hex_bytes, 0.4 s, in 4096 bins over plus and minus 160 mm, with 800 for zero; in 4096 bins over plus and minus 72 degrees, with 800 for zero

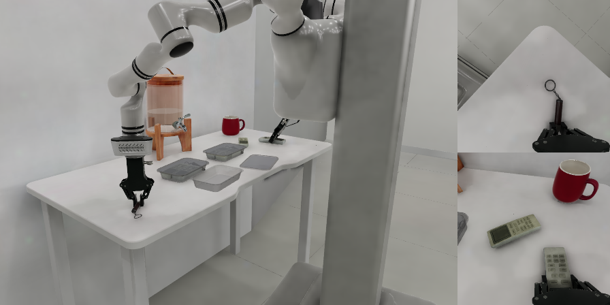R 208 403 1592, -45 86 23, 45 -1 89, 43. L -252 415 910, 0 100 0, -100 0 -6, 12. Camera 425, 0 28 96, 100 0 0

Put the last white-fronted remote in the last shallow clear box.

83D7ED7967FC8028008587FA7FC797800800800FFF
